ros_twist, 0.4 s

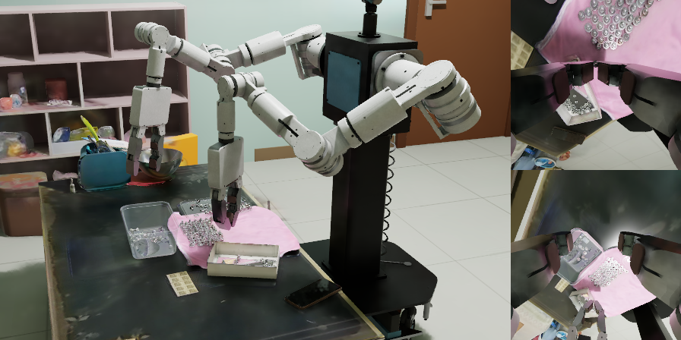R 692 -240 195, 18 5 -98, -77 -62 -17, 101. L 488 41 72, 2 1 -100, -74 -67 -2, 15. Camera 986 1676 887, -32 -88 -34, -94 34 0

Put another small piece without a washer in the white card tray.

right_twist: {linear: {x: 0.000, y: 0.000, z: 0.000}, angular: {x: 0.00, y: 0.00, z: 0.00}}
right_gripper: {position: 0.101}
left_twist: {linear: {x: -0.028, y: 0.123, z: -0.004}, angular: {x: -0.01, y: -0.02, z: 0.27}}
left_gripper: {position: 0.015}
